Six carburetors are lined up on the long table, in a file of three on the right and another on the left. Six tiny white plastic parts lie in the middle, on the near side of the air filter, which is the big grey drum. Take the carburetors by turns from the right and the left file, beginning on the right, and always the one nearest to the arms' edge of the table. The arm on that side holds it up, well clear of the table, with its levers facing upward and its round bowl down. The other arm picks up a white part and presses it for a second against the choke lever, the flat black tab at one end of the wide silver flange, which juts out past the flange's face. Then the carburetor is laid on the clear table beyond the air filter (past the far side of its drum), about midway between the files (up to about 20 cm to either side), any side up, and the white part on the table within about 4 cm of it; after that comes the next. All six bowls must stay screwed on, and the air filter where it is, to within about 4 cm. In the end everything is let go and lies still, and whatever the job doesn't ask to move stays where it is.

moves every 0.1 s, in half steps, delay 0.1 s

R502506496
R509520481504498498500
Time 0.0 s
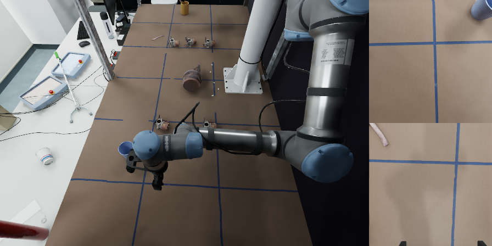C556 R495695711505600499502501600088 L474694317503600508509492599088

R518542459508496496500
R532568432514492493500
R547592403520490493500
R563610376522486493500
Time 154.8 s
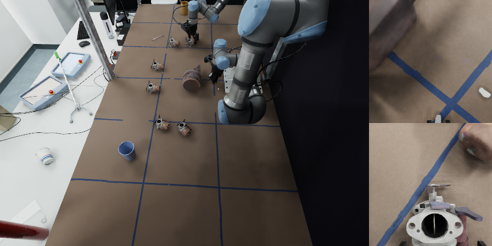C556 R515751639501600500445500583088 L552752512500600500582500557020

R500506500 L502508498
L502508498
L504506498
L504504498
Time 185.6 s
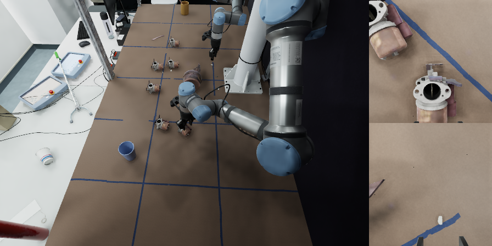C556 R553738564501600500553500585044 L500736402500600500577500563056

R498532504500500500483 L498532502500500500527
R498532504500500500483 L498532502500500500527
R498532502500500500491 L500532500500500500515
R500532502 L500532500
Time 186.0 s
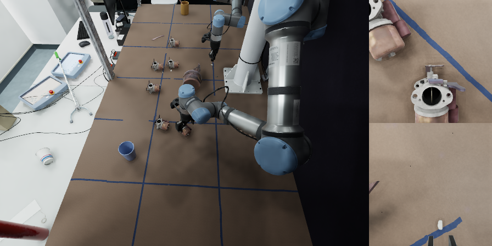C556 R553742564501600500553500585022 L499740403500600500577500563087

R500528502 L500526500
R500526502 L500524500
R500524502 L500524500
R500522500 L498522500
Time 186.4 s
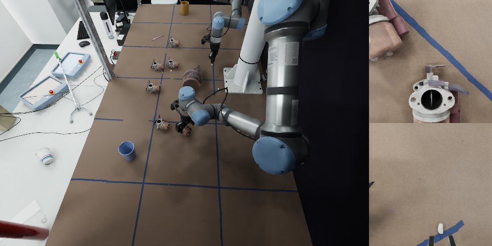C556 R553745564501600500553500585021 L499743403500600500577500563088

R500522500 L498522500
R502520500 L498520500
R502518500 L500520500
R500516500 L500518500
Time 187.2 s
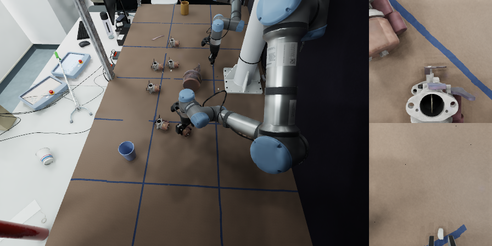C556 R553749565501600500553500585021 L499747403500600500577500563088

R500510500 L500510500
R500510500 L498510500
R500510498 L498510502
R502510498 L498510502
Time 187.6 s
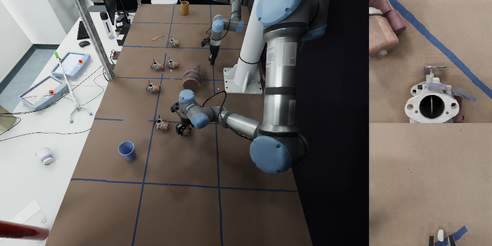C556 R553750565501600500553500585021 L499748403500600500577500563088

R502510498 L500510502
R502510500 L500510500
R500510500 L500510500
R500510500 L500510500
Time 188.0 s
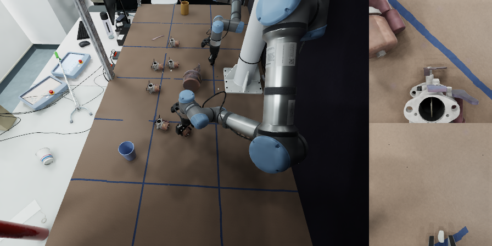C556 R553751565501600500553500585021 L499749403500600500577500563088

R500510500 L500510500
R500508500 L500510500
R500506500 L500508500
R500504500 L500506500
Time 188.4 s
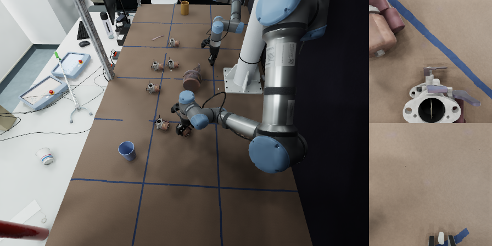C556 R553752565501600500553500585021 L499750403500600500577500563088

L498504500
hold
hold
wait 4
R500500500500500500479 L502500500500500500460
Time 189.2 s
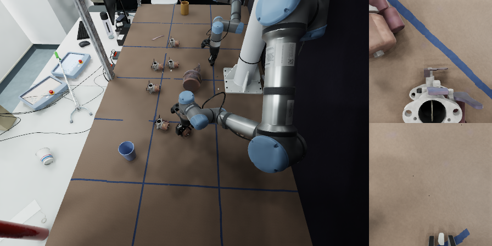C556 R553753565501600500553500585021 L499751403500600500577500563088

R500500500500500500479 L502500500500500500460
R500500500500500500479 L502500500500500500460
L502500500
R500500500500500500491 L500498500500500500460
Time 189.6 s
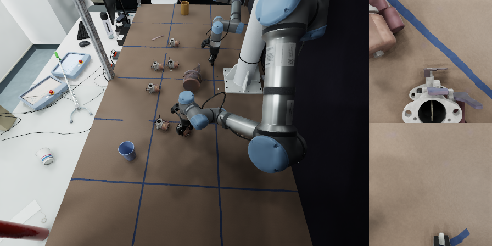C556 R553753565501600500553500585008 L499751403500600500577500563070

R500500500500500500493 L500498500500500500460
R500500500500500500493 L500498500500500500460
R500500500500500500493 L500498500500500500460
hold
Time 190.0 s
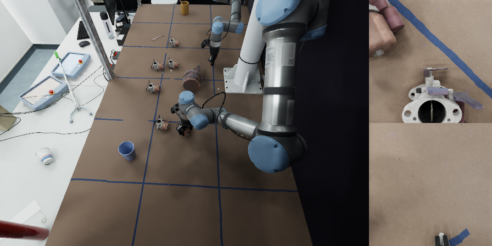C556 R553753565501600500553500585007 L499751403500600500577500563066

R500476500 L500486500
R500454500 L500474500
R500408500 L498450500502502504490
R500370500 L498430500504504506490
R498342502 L495414510511510517490
R498324502 L493404522520516529490
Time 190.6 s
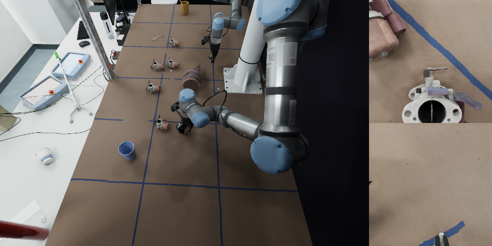C556 R553744564501600500553500585007 L500746403499600501578500563066

R492320492 L485398553526520539490
R485322485 L479396581531522544490
R466332462 L476394612535522548490
R449342443500500498493 L473394630539520548490
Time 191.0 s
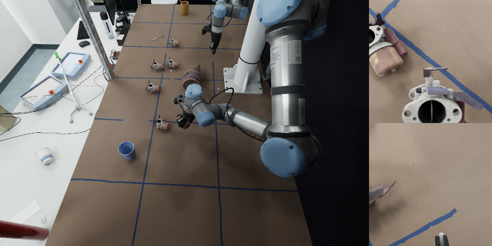C556 R552723563501600500553500585007 L498734408485598511582506557066

R430356422500500496493 L470392642541518548490
R417364407500500494493 L470392648543516548490
R432400426 L476418614534512536490
R427406420500502492493 L478418615536510534490
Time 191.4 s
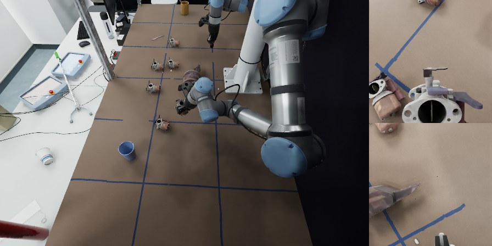C556 R545705555502600500553499585007 L494722424468591528584514552066

R423408414498502492493 L477414619538510534490
R414400403497502488493 L473406634542508536490
R406392393495500486493 L472398644546508539490
R425416416495500490493 L478420611538504530490
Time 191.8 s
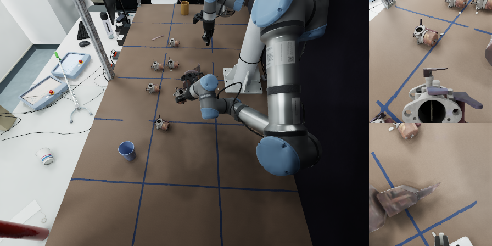C556 R536694544506600499554498584007 L491712439457580543584518551066

R423412414495500488493 L478418613540504530490
R421410410493500486493 L476418615544502528490
R412402401493502484493 L475408630548500529490
R406392391491502482493 L472400640554500531490
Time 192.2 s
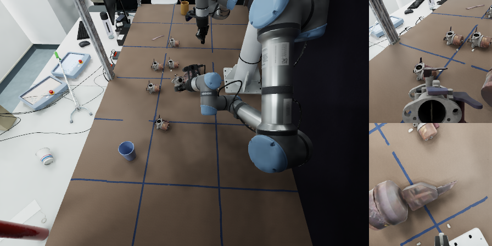C556 R526683533511599497554497584007 L489701453448565556583520552066

R425414416491502486493 L478422609541498524490
R425412414491500484493 L478420611545498523490
R423410410489500485493 L478418613547496521490
R414402401487500483493 L475410626553496521490
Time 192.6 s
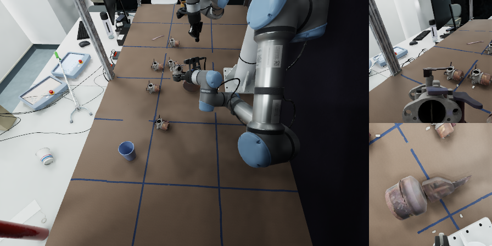C556 R516672522517598493554496584007 L486690468442546567580519557066

R406394393485502483493 L474402636557494523490
R404390389485502483493 L472398642561492521490
R425414414487502489493 L480422607547494515490
R423412414487502489493 L480420609547494513490
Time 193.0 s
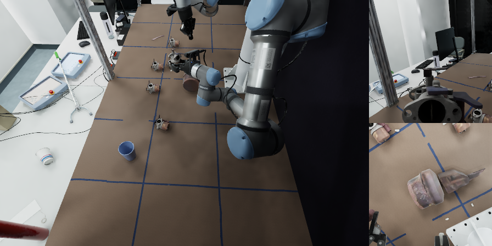C556 R506661509524596488554497584007 L482679484437525574577513562066

R429418420487502491493 L482426601545494512490
R429418420488502493493 L480426601545492510490
R445436439490500495493 L484444577536494506490
R462456458494500496493 L489462553524496505490
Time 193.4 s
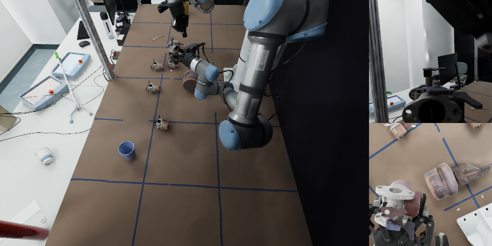C556 R497651499528594483555499584007 L480670496434507575575505566066

R477474475 L494480530514498501490
R487486489 L497490516508498502490
R494492494 L498496508
R496494498 L500498504
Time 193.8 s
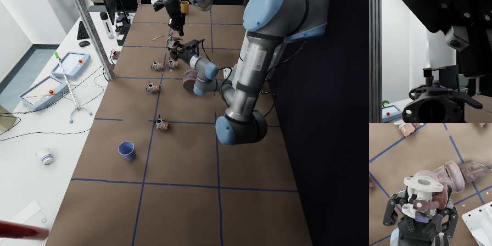C556 R494648496530594481555499584007 L479666501433500574574500567066

R498496498
hold
hold
hold
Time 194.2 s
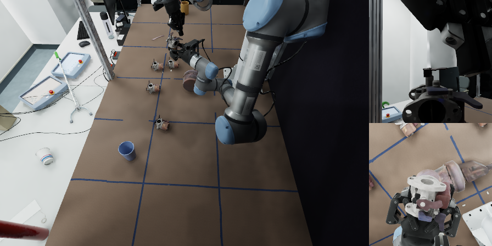C556 R494647495529594481555500584007 L479666502433499574574500567066

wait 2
R502506502
R504510502
R506512502
R508516502
R508518502
R508516502
R506514500
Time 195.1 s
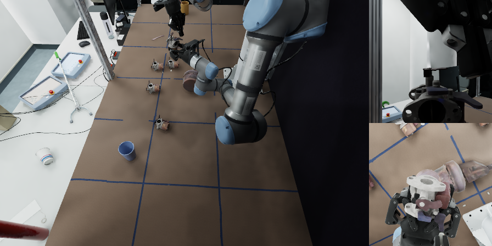C556 R494648495529594481555500584007 L479666501433500574574500567066

R506514500
R506514500
R506514500
R504514500
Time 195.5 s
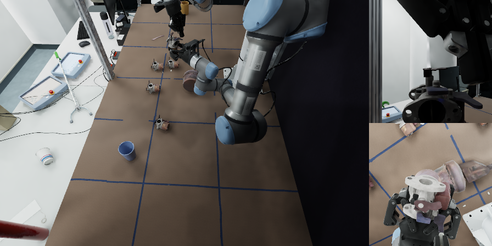C556 R495649495529594481555500584007 L479666502433500574574500567066

R504514500
R504514500
R504512498
R504512498
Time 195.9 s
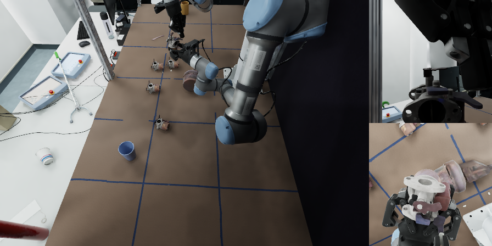C556 R495650495529594481555500584007 L479666501433500574574500567066

R504512498
R504514500
R504514500
R504514500
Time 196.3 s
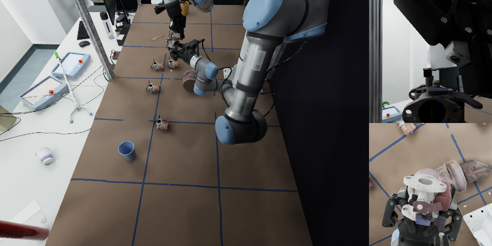C556 R495651495529594481555500584007 L479666501433499574574500567066

R504512500
R504510500
R504508500
R504508502
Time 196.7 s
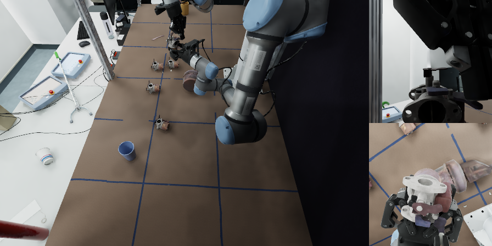C556 R495652494529594481555500584007 L479666501433499574574500567066

R502508502
R502506502
R502506502
R502506502
R500504502
R500504502
R500504502
R500504502
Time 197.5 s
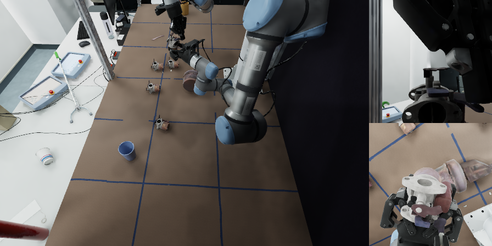C556 R496652494529594481554500584007 L479666501433499574574500567066

R500504502
R500504502
R500504502
R500504502
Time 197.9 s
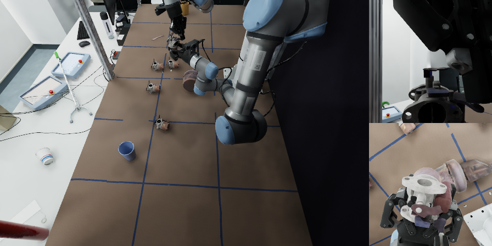C556 R496652494529594481554500584007 L479666501433499574574500567066

R500504502
R500504502
R500504502
R500504502
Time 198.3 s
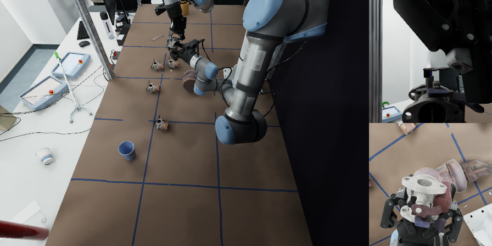C556 R496652494529594481555500584007 L479666501433500574574500567066

R500504502
R500484508
R499464514
R494434540500490508493
R487404563501480518493
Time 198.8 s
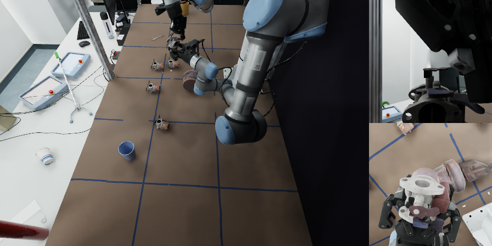C556 R496651495530594482555499584007 L479666501433500574574500567066

R485390587501470526493
R482386607504462530493
R479388621506458532493
R479390629508454534493
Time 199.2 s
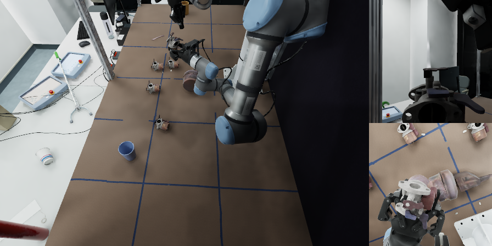C556 R494640505523596485545503589007 L479666501433499574574500567066

R479400625510456530493
R481410617510458528493
R487434587507470520493
R491456557505480512493
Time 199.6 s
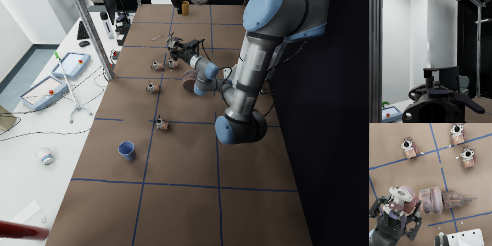C556 R491628520513599492528504596007 L479666501433499574574500567066

R496474530502490508493
R497484514502494504493
R498490506
R500492502
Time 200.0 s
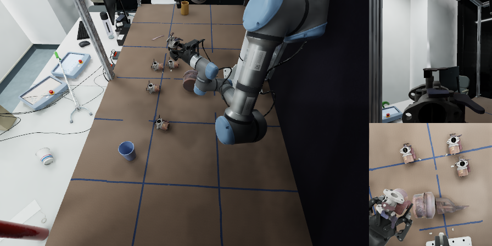C556 R491625525510599495522503598007 L479666501433499574574500567066

R500494500
R500496500
hold
hold
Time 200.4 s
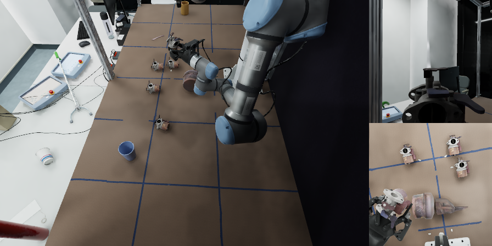C556 R491624525509599495521503598007 L479666501433499574574500567066

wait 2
L498504502498502498490
L495516512494502494490
L491536525487504491490
L484558537481506483490
L479584551475506475490
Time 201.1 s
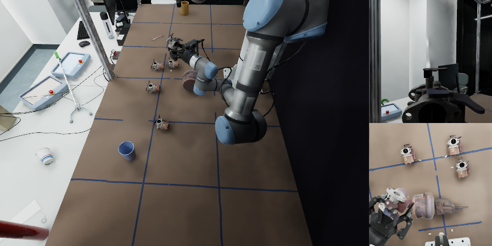C556 R491624525509599495521503598007 L479668503434503575575500566066

L471614558466506468490
L465638558460506458490
L461662552455504450490
L458680542451500441490
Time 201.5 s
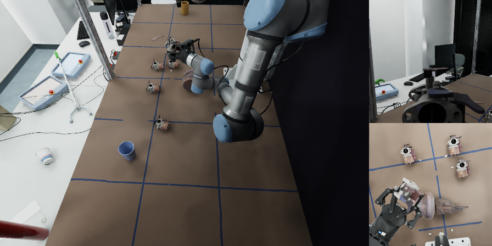C556 R491624525509599495521503598007 L476680510437521575577499564066

L459692524448494433490
L460698504446486425490
L467698482445478419490
L474690459445470415490
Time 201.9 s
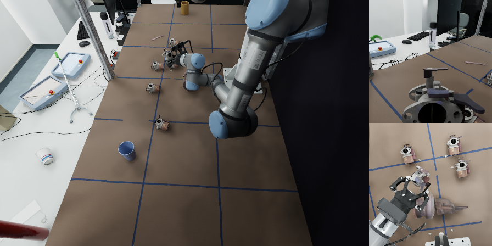C556 R491624525509599495521503598007 L471703514446552567575493566066

L483676439445462413490
L492658422447454413490
L503636412449446413490
L513610405451442417490
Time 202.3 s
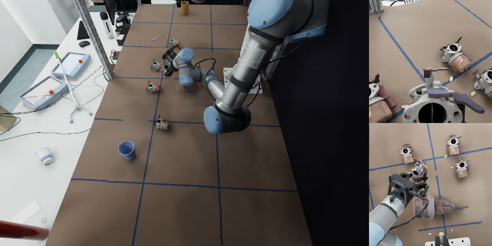C556 R491624525509599495521503598007 L469726508463582544560485578066

L521586405455438420490
L527562408458438426490
L529542418462440434490
L530524428467444442490
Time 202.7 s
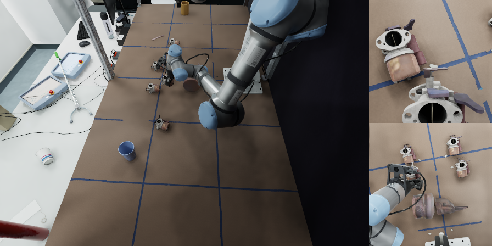C556 R491624525509599495521503598007 L471738496486597520534486593066

L527512442471450452490
L523504455478458463490
L516500469484468473490
L511498481489480483490
